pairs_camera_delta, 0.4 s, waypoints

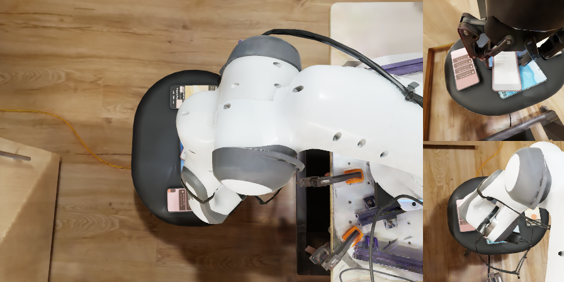R -2 43 1289, 1 14 99, 34 -93 13, 88. Camera 856, 0 -12 -99

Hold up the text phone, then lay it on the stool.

position x=-4 y=-2 z=+20 rotation rx=+0.9 ry=-0.4 rz=+0.1 grip=+1
